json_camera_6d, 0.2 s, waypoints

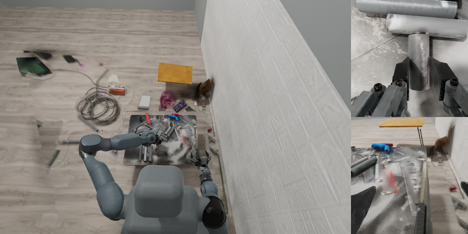R 165 245 1352, -12 -65 75, 99 -9 8, 101. L -131 194 1495, 15 21 97, 89 40 -22, 24. Camera 1403, 1 -51 -86
{"right": {"position": [0.165, 0.245, 1.352], "rotation": [-0.022, -0.758, -0.652, 0.993, -0.094, 0.076], "gripper": 0.101}, "left": {"position": [-0.131, 0.194, 1.495], "rotation": [0.432, -0.892, 0.133, 0.890, 0.398, -0.223], "gripper": 0.024}}

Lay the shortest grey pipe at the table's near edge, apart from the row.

{"right": {"position": [0.165, 0.245, 1.352], "rotation": [-0.022, -0.758, -0.652, 0.993, -0.094, 0.076], "gripper": 0.101}, "left": {"position": [-0.129, 0.194, 1.490], "rotation": [0.443, -0.887, 0.134, 0.884, 0.407, -0.229], "gripper": 0.013}}
